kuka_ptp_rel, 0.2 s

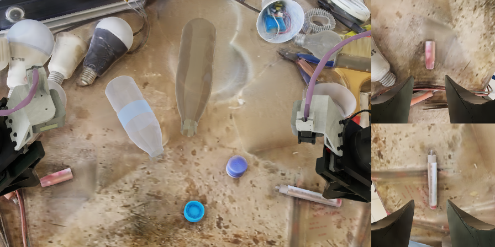R joints -24 91 63 -67 -28 -98, 250 -287 79, 12 46 -88, 96 -29 -2, 42. L joints 0 83 50 -39 39 61, 278 148 74, 24 -63 -74, -92 -38 2, 42. Camera -12 8 703, 49 -12 -86, -6 -99 10

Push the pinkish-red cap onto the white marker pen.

R: PTP_REL {A1 0.00, A2 0.37, A3 0.01, A4 -0.03, A5 0.02, A6 -0.68}
R: GRIP(42.2)
L: PTP_REL {A1 -0.18, A2 0.13, A3 -0.36, A4 0.64, A5 0.11, A6 0.27}
L: GRIP(41.9)
